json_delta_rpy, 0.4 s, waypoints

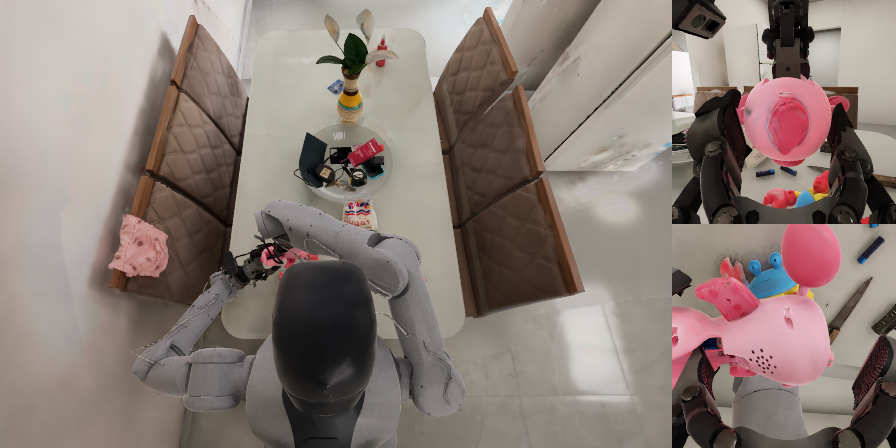R 373 105 233, 3 -7 -100, 33 -94 7, 120. L 347 180 224, 31 -80 51, -93 -37 0, 67. Camera 44 -36 1237, 38 1 -93, 0 -100 -1

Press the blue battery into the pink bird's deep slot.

{"right": {"position": {"x": -0.7, "y": 1.7, "z": -4.5}, "rotation": {"roll": -0.2, "pitch": -0.3, "yaw": -0.3}}, "left": {"position": {"x": -0.6, "y": -0.4, "z": 1.2}, "rotation": {"roll": -0.2, "pitch": -0.1, "yaw": -0.1}, "grip": 0.22}}
